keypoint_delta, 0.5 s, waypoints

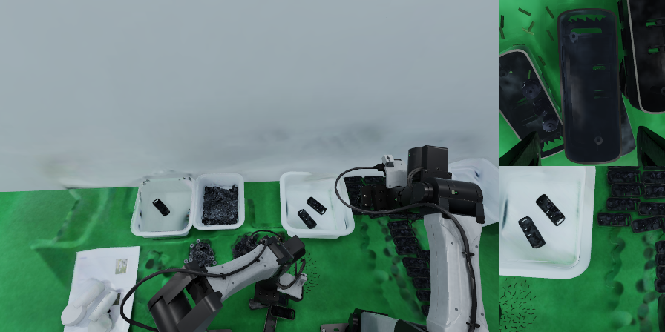R 336 577 344, -3 87 49, 100 1 3, 98. L 47 835 178, -2 99 -15, -16 -15 -98, 60. Camera 884, 0 78 63, 100 1 0

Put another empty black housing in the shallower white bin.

R500500500495500500504500500 L500501500506505538493493460
